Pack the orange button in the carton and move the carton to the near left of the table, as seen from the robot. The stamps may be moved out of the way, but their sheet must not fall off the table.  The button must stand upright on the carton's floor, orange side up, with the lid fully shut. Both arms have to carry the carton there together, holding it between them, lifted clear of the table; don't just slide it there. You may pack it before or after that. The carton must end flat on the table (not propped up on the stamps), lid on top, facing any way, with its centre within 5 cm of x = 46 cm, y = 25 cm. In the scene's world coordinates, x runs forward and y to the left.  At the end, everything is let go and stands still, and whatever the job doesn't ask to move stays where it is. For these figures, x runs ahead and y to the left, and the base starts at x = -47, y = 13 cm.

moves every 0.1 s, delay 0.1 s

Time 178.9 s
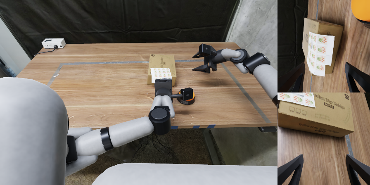C547 R571605394435561545511449585066e604573281 L533613365522535591510592463062e453591279

L503508530504504512500
L503509526503503509500
L506507523501502504500
L506504524
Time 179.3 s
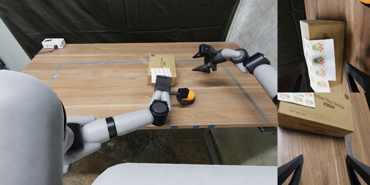C547 R571605394435561545511449585066e604573281 L534618377521534592492594467062e457587285

L505501514500500499495
L505499504500501499495
L503498499500501499490
L503497499500501499490
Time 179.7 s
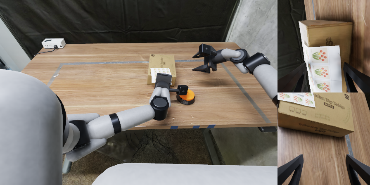C547 R571605394435561545511449585066e604573281 L535619380521534592492594467054e460586287

L502495499500500500490
L502492499500500500490
L502487500500500499490
L503485498500501499490
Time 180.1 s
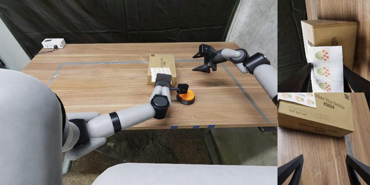C547 R571605394435561545511449585066e604573281 L535615381521533592493594468039e459585288

L501482499500501500490
L501480501500500500490
L501479504500500500490
L502478506500500499490
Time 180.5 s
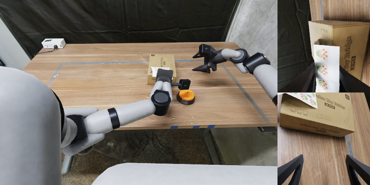C547 R571605394435561545511449585066e604573281 L535608382521533592493594468026e458582289

L503478507500500499490
L503480508499500499490
L503478512499500499490
L504477514499500499491
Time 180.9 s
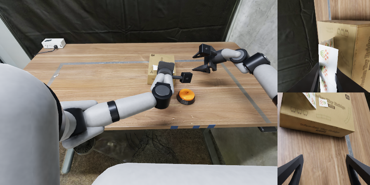C547 R571605394435561545511449585066e604573281 L535601385520533592492594468013e458578292

L505473511499501499493
L504470507499501500495
L503479504500501500495
L503488501
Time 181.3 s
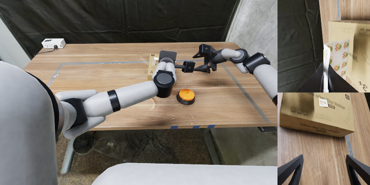C547 R571605394435561545511449585066e604573281 L537592388521533592492594468004e459574295

hold
L501502498
L501503498499500499505
L501502499
L501502499
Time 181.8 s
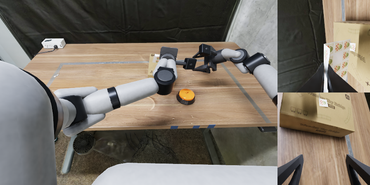C547 R571605394435561545511449585066e604573281 L537590389522533592492595468003e459573296

hold
hold
hold
hold
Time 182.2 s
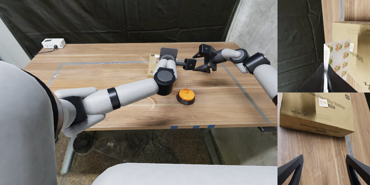C547 R571605394435561545511449585066e604573281 L537590389522533592492594468003e458573295

hold
L485499499
L469500499
L457502501
L471505501
L476503499
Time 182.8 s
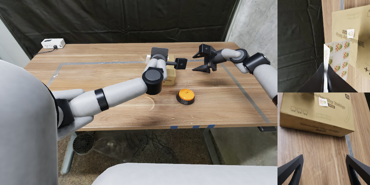C547 R571605394435561545511449585066e604573281 L526591389521534592493594467003e450572292

L473500499
L460499501
L470503501
L475503498
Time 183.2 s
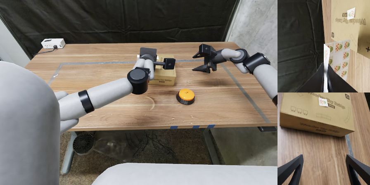C547 R571605394435561545511449585066e604573281 L515591389521534592493594467003e442571288

L473500498
L461499500
L471503500
L476503498
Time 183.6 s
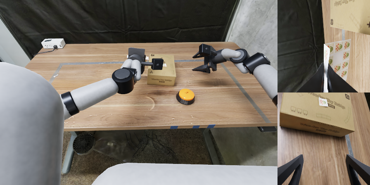C547 R571605394435561545511449585066e604573281 L502591389520534592493594467003e434569282

L473499498
L460499500
L471502500
L476504498
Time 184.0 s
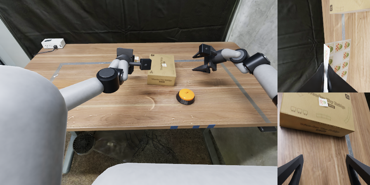C547 R571605394435561545511449585066e604573281 L490591389520534592493594467003e427566277

L473500498
L460500499
L472501500
L477502498
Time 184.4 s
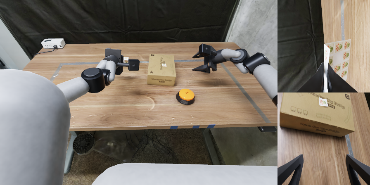C547 R571605394435561545511449585066e604573281 L480592388520534592493594467003e423563273

L473501499
L459502500
L471502500
L472507499
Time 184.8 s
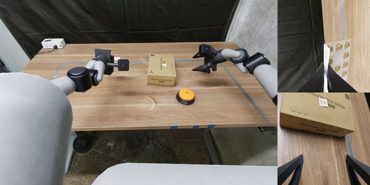C547 R571605394435561545511449585066e604573281 L471592388522533592493594467003e419559269

L469506499
L457506500
L469505500
L474506499
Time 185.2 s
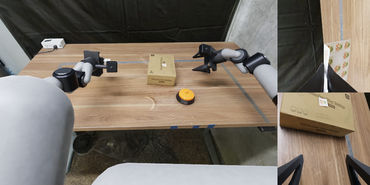C547 R571605394435561545511449585066e604573281 L459594388521534592493594467003e417555266

L471507499
L458508500
L469506500
L474506499
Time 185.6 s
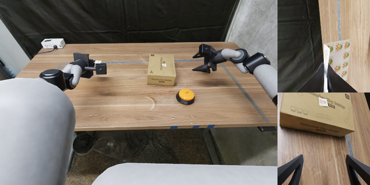C547 R571605394435561545511449585066e604573281 L448596388521534592493594467003e415554264

L471507499
L459510499
L471507499
L475506499
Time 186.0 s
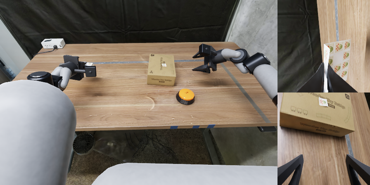C547 R571605394435561545511449585066e604573281 L437599387521534592493594467003e415553263

L471506499
L458510499
L474508499
L478507499
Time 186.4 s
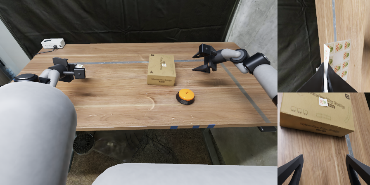C547 R571605394435561545511449585066e604573281 L424602387520534592493594466003e415554263

L475506500
L459510499
L475507499
L479507499
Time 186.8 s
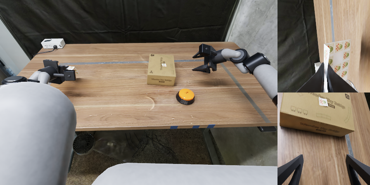C547 R571605394435561545511449585066e604573281 L413605387520534592493594466003e416558265

L476508500e508519508
L460511499e512521514
L477508499
L493518499
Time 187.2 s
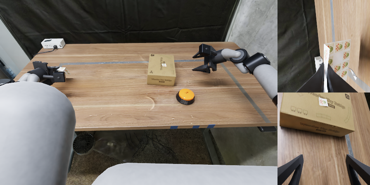C547 R571605394435561545511449585066e604573281 L400608386519533592493594468003e419564268

L501521502
L495521496499500500517
L498512492500500500517
L500508490497501501532
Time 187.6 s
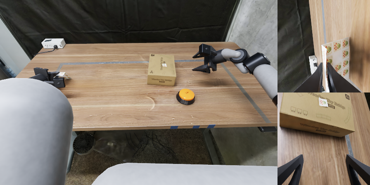C547 R571605394435561545511449585066e604573281 L401614386522533592493594467017e422568271

L496509488494500501522e493501487
L496506491491500502533e492496488
L497505492489500503522
L496504492488500504533
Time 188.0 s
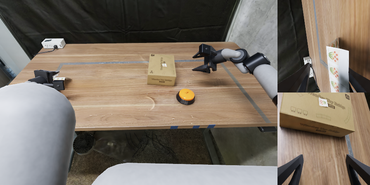C547 R571605394435561545511449585066e604573281 L400617382521543588492590458057e419566267

L498503493488500503522
L497507491485500504516
L497508490483500505505
L496503490483501505505
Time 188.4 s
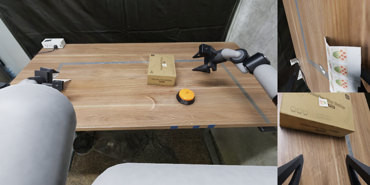C547 R571605394435561545511449585066e604573281 L400621379519559579488581442081e417562266

L495501490483501504500
L493498479490500503500
L493495469497500501500
L490498473
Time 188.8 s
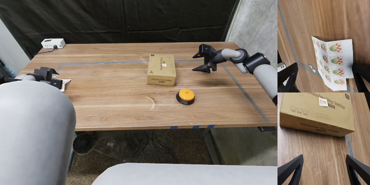C547 R571605394435561545511449585066e604573281 L399620374517572568484570430084e415555265

L490489484496497495495
L497472494494495487495
L506468498492496484490
L508466504494495485490
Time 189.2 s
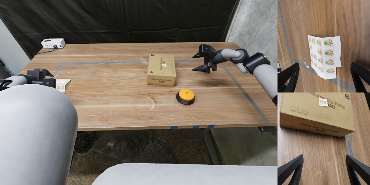C547 R571605394435561545511449585066e604573281 L398616367523574563496566425078e413548261

L522480510496496487490
L530495511495497490490
L537500512495498491490
L539500514497499491490
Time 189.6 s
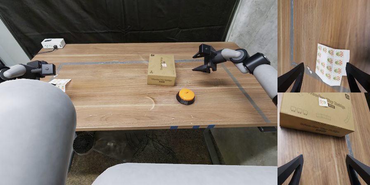C547 R571605394435561545511449585066e604573281 L408609371532574559513558420060e413545262

L537500515497498492490
L536502515497498492490
L526501509498500495490
L525500509498500495490
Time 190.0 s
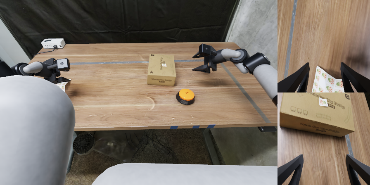C547 R571605394435561545511449585066e604573281 L420610376538572558521554419046e414547264

L528501511497498494490
L538500515497498492493
L529500509498500494500
L525500509498500494494
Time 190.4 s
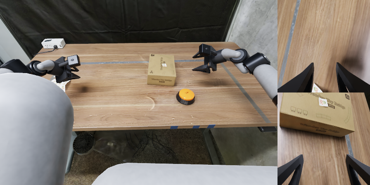C547 R571605394435561545511449585066e604573281 L433611380543571556528549417033e416551267

L527501512497499494495
L537501515497498492500
L526501509498499494500
L525500509498500495495
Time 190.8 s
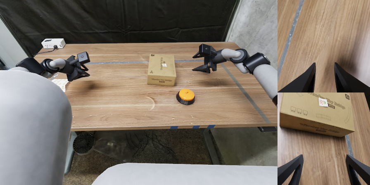C547 R571605394435561545511449585066e604573281 L443612384548569555534543416028e418555270

L528500513498498494495
L538501516498498492500e512518514
L526502509498499494500
L525501509498500495495
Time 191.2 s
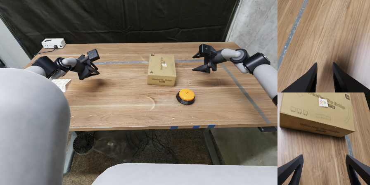C547 R571605394435561545511449585066e604573281 L453612388551567554539537416023e421559274

L527501511497499494495
L536502515497498492500
L524499511499499495500
L522499511499498495495
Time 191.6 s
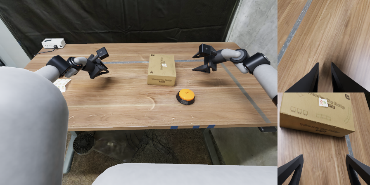C547 R571605394435561545511449585066e604573281 L464613391556564552544531415019e426563278

L525502513497497494495
L535502515497498492500
L527499510499499494500
L524500511498498495500
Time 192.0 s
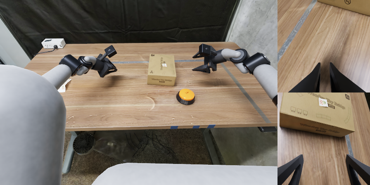C547 R571605394435561545511449585066e604573281 L477614395561560551548523415014e432567283

L525502514497497494500
L535501517498497492500
L525498511500499495500
L522499511499498495495
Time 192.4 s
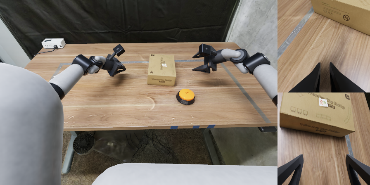C547 R571605394435561545511449585066e604573281 L486616399565558550552515416014e438570288

L524501514498497495495
L531501516497497493495
L526497512499499495500
L517497511500498497495
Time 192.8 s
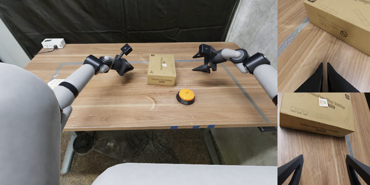C547 R571605394435561545511449585066e604573281 L499617403569553549554506416004e446573292

L512499510499498498500
L511502510499498498500
L513499508500499498500
L511498507500499498500
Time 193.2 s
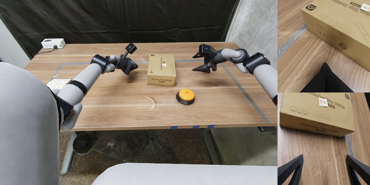C547 R571605394435561545511449585066e604573281 L502618405570552549556503418000e451573295

L507498507
L505499506500499499500
L505498506
L504498506500499499500
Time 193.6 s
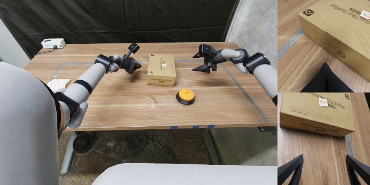C547 R571605394435561545511449585066e604573281 L506618407571551549557500418000e455573296

L505498505
L503497504
L501498503
L498499503
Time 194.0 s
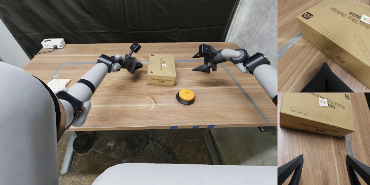C547 R571605394435561545511449585066e604573281 L508617407571550549558499418000e456573297

L497499503
L497498503
L498498503
L499498502
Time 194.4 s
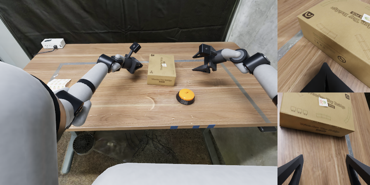C547 R571605394435561545511449585066e604573281 L508617408571550550558499418000e456573297

hold
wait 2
R490510504 L503503498
R480521508499499500500 L507506495
R471529510 L510509493
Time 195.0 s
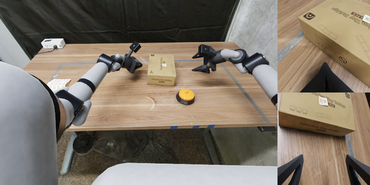C547 R570607395436562545511449586066e603573282 L508617408570550550558500419000e457573297

R478518507500498501500 L509508494
R480514508 L508511493
R479516511501498500500 L508510493
R473524511 L512512491
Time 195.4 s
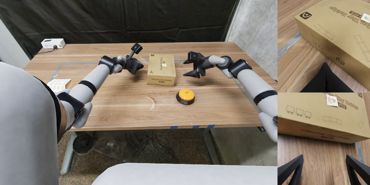C547 R562616398435563543509451587066e596575287 L510619407570550551558501419000e457574297

R478515508 L510509493
R483503504 L512506495
R487495503 L516502495
R485496501 L521501494
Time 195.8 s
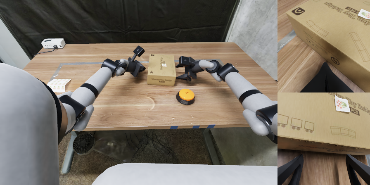C547 R554622400433562541508451587066e589576291 L513621406570550551559501419000e457576296

R482499499 L521503494
R482501498 L521503493
R477502497 L527503491
R479499497501497501500 L526501490499503498500
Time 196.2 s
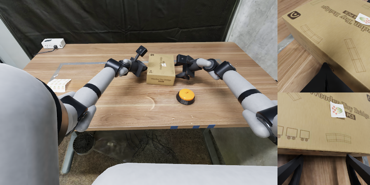C547 R552621401436563544510451586066e590576290 L515621406567551555562503421000e458577296

R480497496501496501500 L526499489499504497500
R481486495501496501500 L526490488498505497500
R481475496501496502500 L526481488498505497500
R481461497501496503500 L526468490500505497500
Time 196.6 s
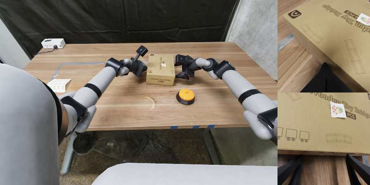C547 R552621400437565543510452587066e591576289 L515621405566553554563502422000e457576296

R481448500502496503500 L525459493501505496500
R480457501503496503500 L525467494501505496500
R480473501504496503500 L525482493501505496500
R480488499502496503500 L525492491500505496500
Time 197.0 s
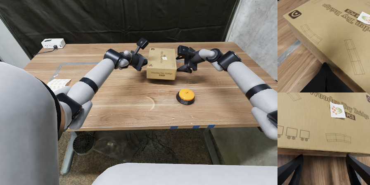C547 R552610400437565543510452587066e594574289 L515611406565552555563503422000e455574296

R481491498502496503500 L525495490499506496500
R481490499502496503500 L525494490499506496500
R481490499502496503500 L525494490499506496500
R481490499502496503500 L525495490499506496500
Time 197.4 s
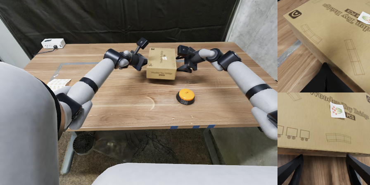C547 R552610400437565543510452587066e594574289 L515611406565552555563503422000e455574296

R481489499502496503500 L525495490499506496500
R481489499502496503500 L525495490499506496500 B500505500
R481489499502497503500 L525495490499506496500 B499510499
R481489499502497503500 L525495490499506496500 B499515499
R480489499502496503500 L525495490499506496500 B498518499
R480489499502496503500 L525495490499506496500 B498519498
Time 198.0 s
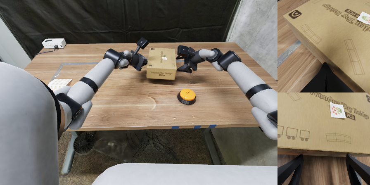C547 R551610400437565543510452587066e594574289 L514611406565552555563503422000e454574296

R480489499502496503500 L525495490499505496500 B498519498
R481489499502496503500 L525495490499505496500 B497519498
R480489499502496503500 L525495490499506496500 B497518498
R481489499502496503500 L525494490500506496500 B497518498
